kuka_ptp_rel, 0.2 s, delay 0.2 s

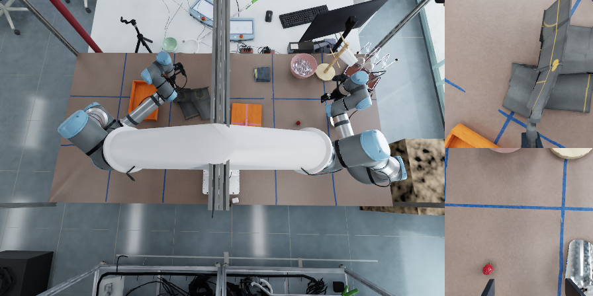R joints 84 -95 106 -90 139 8, 465 -706 227, 2 9 -100, 5 -99 -9, 87. L joints -57 -124 -96 -79 -126 18, 588 331 198, -2 3 -100, -87 -49 0, 12. Camera -175 -30 1576, 23 1 -97, 1 -100 -1

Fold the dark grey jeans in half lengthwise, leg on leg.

L: PTP_REL {A1 -3.73, A2 -0.94, A3 -0.45, A4 7.23, A5 -1.17, A6 0.25}
L: GRIP(0.0)
